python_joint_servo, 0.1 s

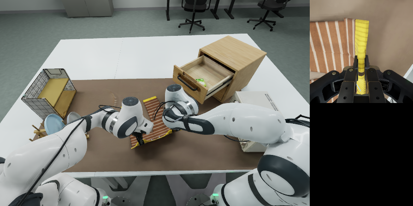R joints 20 -7 17 -134 6 119 104, 347 -96 117, -10 -5 -99, -92 -36 12, 12. L joints -29 -23 -18 -147 -13 121 35, 271 105 120, -9 -3 -100, -93 -35 9, 12. Camera -123 12 956, 64 0 -77, -2 -100 -2
right.servo_j([0.354, -0.122, 0.297, -2.332, 0.096, 2.083, 1.819])
right.gripper.move(0.012)
left.servo_j([-0.498, -0.393, -0.311, -2.562, -0.234, 2.104, 0.610])
left.gripper.move(0.012)

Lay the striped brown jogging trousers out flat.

right.servo_j([0.368, -0.190, 0.306, -2.492, 0.124, 2.202, 1.820])
right.gripper.move(0.000)
left.servo_j([-0.534, -0.372, -0.373, -2.636, -0.265, 2.215, 0.541])
left.gripper.move(0.000)
